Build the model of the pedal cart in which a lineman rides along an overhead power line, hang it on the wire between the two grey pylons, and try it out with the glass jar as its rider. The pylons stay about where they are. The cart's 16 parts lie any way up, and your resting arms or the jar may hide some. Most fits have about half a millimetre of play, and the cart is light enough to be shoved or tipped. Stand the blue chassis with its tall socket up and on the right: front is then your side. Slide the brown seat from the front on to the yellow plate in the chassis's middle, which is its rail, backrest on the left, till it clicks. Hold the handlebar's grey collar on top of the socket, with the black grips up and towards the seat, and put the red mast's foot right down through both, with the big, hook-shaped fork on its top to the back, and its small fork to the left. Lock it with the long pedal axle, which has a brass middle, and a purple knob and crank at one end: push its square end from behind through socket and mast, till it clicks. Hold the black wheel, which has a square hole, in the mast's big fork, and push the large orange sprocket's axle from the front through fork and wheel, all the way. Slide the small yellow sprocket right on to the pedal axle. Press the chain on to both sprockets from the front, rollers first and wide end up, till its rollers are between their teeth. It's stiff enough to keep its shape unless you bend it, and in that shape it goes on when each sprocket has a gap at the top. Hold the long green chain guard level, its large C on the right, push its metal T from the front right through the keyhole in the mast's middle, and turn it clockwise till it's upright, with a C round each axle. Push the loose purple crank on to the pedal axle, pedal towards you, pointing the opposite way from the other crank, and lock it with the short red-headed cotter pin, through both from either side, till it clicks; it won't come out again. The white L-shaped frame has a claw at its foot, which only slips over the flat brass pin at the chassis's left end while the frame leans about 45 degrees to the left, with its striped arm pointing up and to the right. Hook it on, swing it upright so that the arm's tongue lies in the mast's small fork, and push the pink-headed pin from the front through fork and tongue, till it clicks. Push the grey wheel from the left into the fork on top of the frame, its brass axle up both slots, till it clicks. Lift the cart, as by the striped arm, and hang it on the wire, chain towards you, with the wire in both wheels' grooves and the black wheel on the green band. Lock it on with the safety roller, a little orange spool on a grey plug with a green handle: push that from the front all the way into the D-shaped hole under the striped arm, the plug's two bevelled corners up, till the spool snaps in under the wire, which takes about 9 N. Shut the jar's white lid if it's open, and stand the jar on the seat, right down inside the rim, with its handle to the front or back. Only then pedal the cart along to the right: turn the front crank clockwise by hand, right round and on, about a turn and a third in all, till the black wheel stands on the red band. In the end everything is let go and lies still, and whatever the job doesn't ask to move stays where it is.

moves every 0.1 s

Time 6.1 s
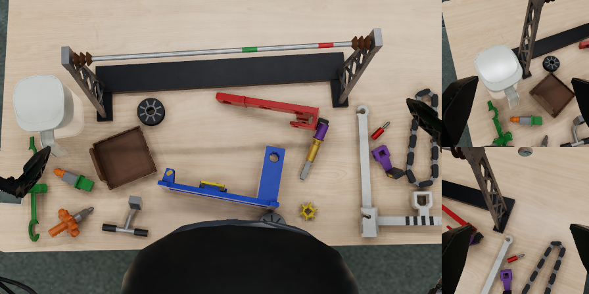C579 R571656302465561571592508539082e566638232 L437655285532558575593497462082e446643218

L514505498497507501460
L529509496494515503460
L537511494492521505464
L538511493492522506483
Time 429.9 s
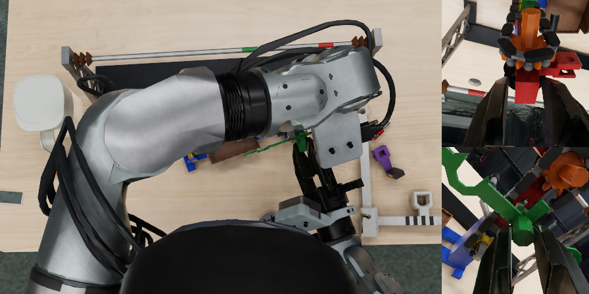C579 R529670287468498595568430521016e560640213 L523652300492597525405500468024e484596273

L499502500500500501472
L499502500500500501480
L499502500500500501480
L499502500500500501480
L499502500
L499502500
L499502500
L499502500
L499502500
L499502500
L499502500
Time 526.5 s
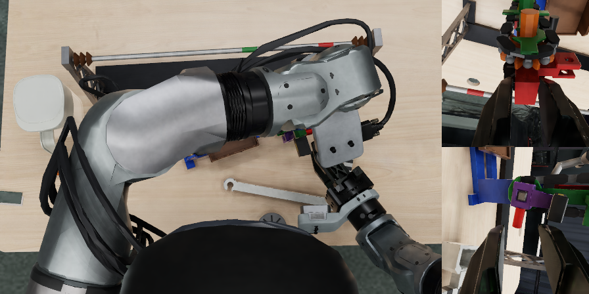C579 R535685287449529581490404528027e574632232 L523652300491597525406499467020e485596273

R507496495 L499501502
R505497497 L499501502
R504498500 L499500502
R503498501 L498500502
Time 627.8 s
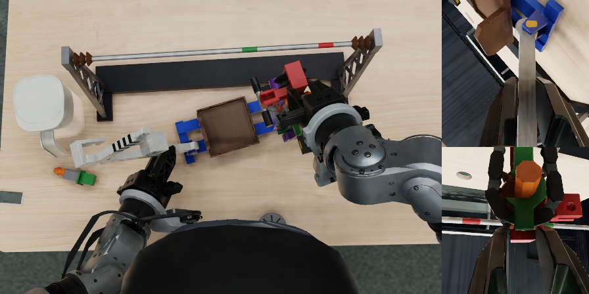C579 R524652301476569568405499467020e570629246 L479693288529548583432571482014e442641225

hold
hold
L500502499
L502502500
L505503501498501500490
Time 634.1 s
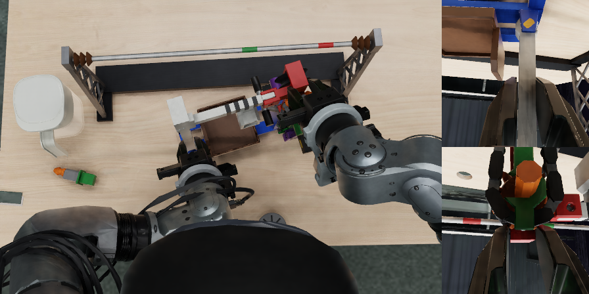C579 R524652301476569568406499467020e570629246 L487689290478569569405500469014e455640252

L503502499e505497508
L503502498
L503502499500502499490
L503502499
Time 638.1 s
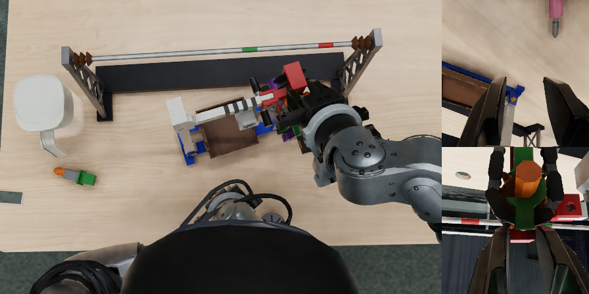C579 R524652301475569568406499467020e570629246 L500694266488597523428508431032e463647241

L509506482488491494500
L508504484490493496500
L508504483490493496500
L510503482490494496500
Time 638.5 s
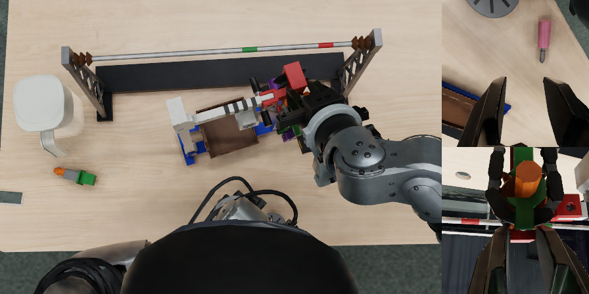C579 R524652301475569568406499467020e570629246 L503695261492599510436503423032e465647242

L509503484492495497500
L507502487493497498500
L506502488494497498500
L506501489495498498500
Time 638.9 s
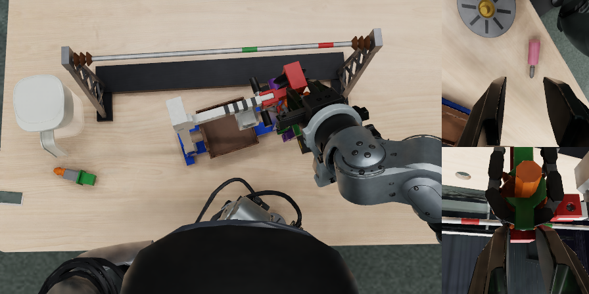C579 R524652301475569568406499467020e570629246 L505696258494600502441498419032e466647242

L506501490495498498500
L505501491495498498500
L504501491495498498500e501498507
L503501493497499498500e500497507
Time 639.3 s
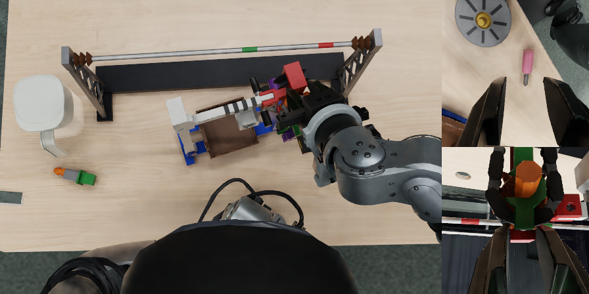C579 R524652301475569568406499467020e570629246 L506696256496600496444495417032e467647242

L503501494
L502501494
L502500497
L502499497
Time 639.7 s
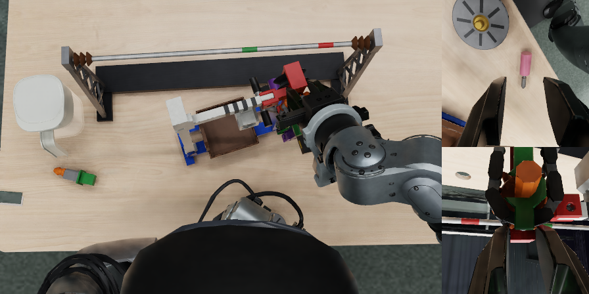C579 R524652301475569568406499467020e570629246 L506696255496600495444494417032e467647243

L502499497
L502499498
L502500498
L502500498
L502500498
L502500498
L502500498
L501500498
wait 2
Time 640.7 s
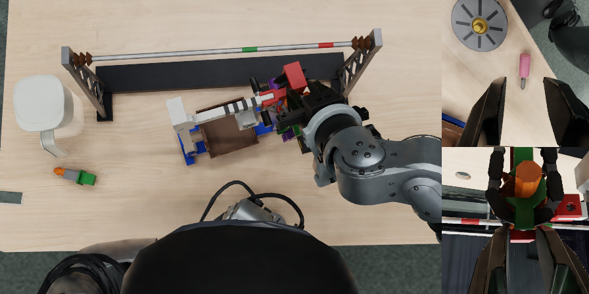C579 R524652301475569568406499467020e570629246 L506696254497600495444494417032e467647243

hold
L500506499
L499513499501502500500
L498513499
L499512499
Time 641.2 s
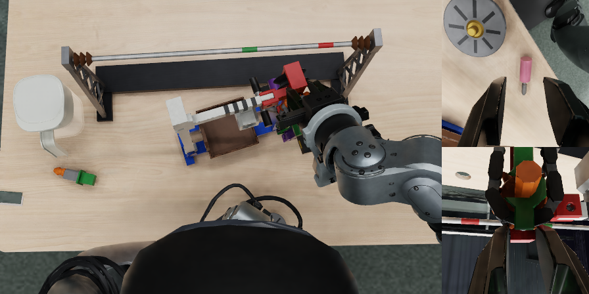C579 R524652301475569568406499467020e570629246 L506699254497600497442496418032e466647242

L499511499e501499504
L499511499e501498505
L498510498
L498510497
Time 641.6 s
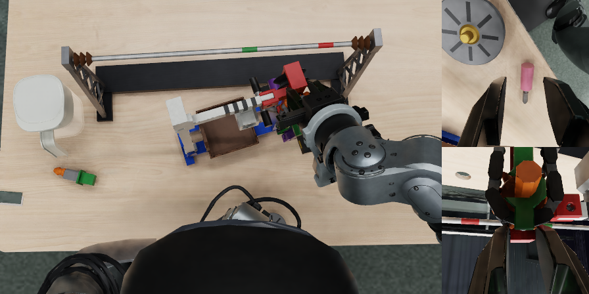C579 R524652301475569568406499467020e570629246 L506703254497600497442496419032e467647243

L499509499
L499508498
L499506499
L500505499
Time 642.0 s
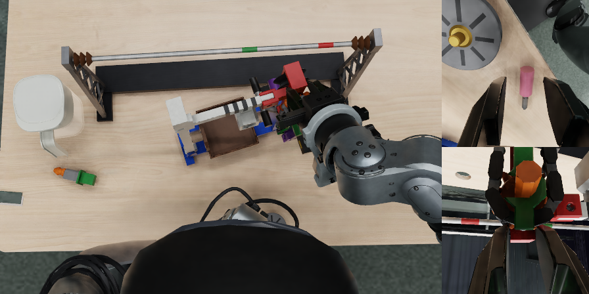C579 R524652301475569568406499467020e570629246 L505705254497600497442495419032e467647242

L500503499
L500502499
L500501499499500500467
L499501499499499500467
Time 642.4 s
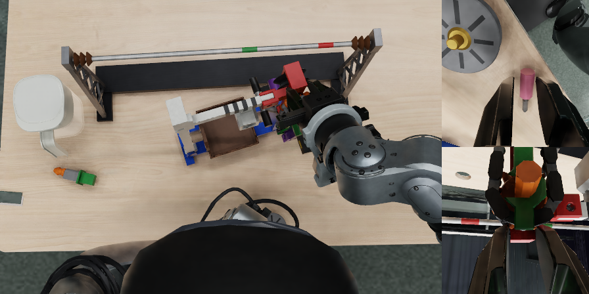C579 R524652301475569568406499467020e570629246 L506706254497600497442495419018e467647242

L500501499499499500482
L500500500500499500489
L499500500500499500489
L499500500500499500489
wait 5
L500496500
L500492500
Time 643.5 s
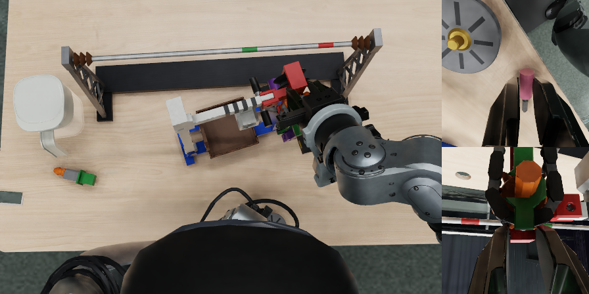C579 R524652301475569568406499467020e570629246 L506705253497600495443495418011e467647242

L500485500
L500480502
L501480502
L501482502e500493517
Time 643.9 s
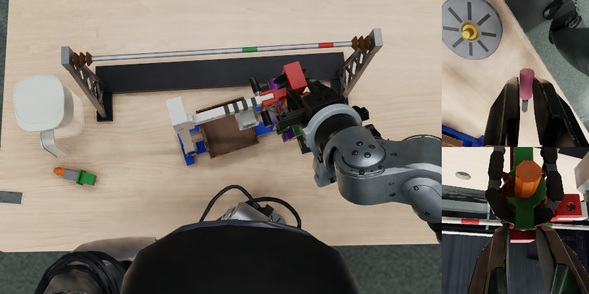C579 R524652301475569568406499467020e570629246 L506699254497600496443495418011e466646244

L503484501501503496490e495492516
L504485497499505492490
L507480496499508487490
L511473500501510483490
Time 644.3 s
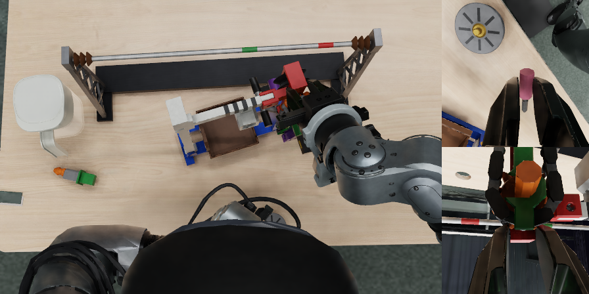C579 R524652301475569568406499467020e570629246 L506693253506600495438500422011e461644248

L514468503502510480490
L514466505503510480490e479488510
L512464508505509480490e478486510
L511463510507509480490
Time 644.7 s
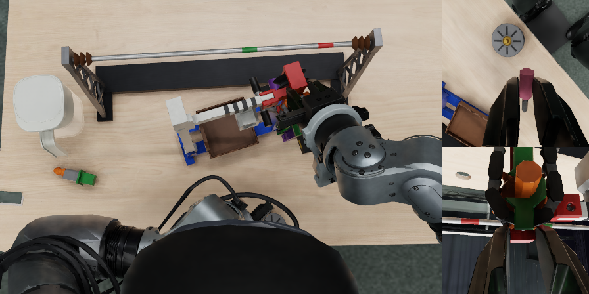C579 R524652301475569568406499467020e570629246 L509682256528596497432518429011e453640250

L511463512509508480490
L510462517511507481490
L508463520513506483490
L507464523515506484490
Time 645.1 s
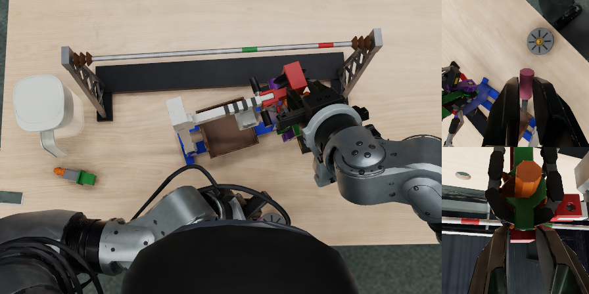C579 R524652301475569568406499467020e570629246 L511672260546589505433538437011e446636250

L507467526517506486490
L506468529518506487490
L508472530519507489490
L509475531519508491490e495493503
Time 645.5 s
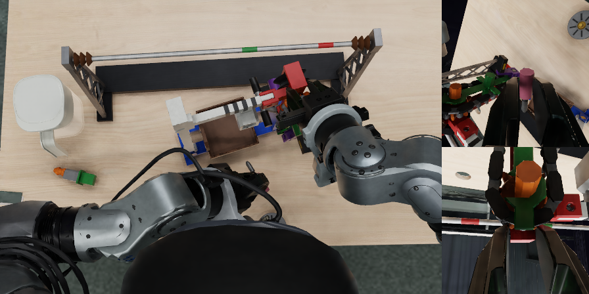C579 R524652301475569568406499467020e570629246 L513662269560578517436559451011e441631251

L510483528517508494490e500496504
L508489525514506496490
L507492520512505497490
L505493518510504497490
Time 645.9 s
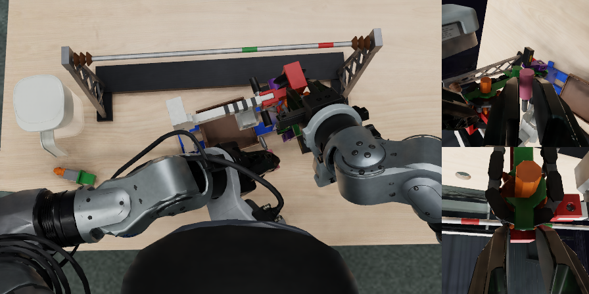C579 R524652301475569568406499467020e570629246 L517658277567571524436570468011e441630253

L505494515508504498490
L504496513507503499490
L504496512506503499490
L504497511506503499490
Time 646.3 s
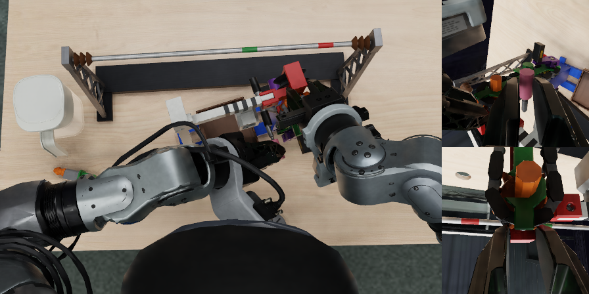C579 R524652301475569568406499467020e570629246 L518658280569568525436573476011e442629254

L504498510505503499490
L504498509505503499490
L503498508504502500490
L501498506503500500490
